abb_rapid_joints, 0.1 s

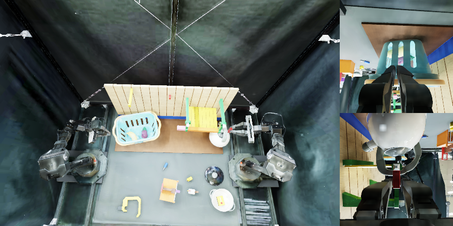R joints -117 -19 54 60 98 50, 188 -349 216, 2 94 -33, -100 3 2, 13. L joints 107 -22 60 -50 74 127, 177 362 112, 4 -76 -65, 100 5 -1, 0. Camera -216 12 1228, 44 -1 -90, 2 -100 2
T_ROB_R: MoveAbsJ [-117.2,-19.1,53.9,60.1,97.6,49.9], vmax, fine, tool0;
T_ROB_R: g_MoveTo 13.2;
T_ROB_L: MoveAbsJ [106.7,-22.4,60.0,-49.6,73.9,126.8], vmax, fine, tool0;
T_ROB_L: g_MoveTo 0.0;

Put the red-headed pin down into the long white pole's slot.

T_ROB_R: MoveAbsJ [-117.1,-19.0,53.9,60.0,97.5,49.9], vmax, fine, tool0;
T_ROB_R: g_MoveTo 29.5;
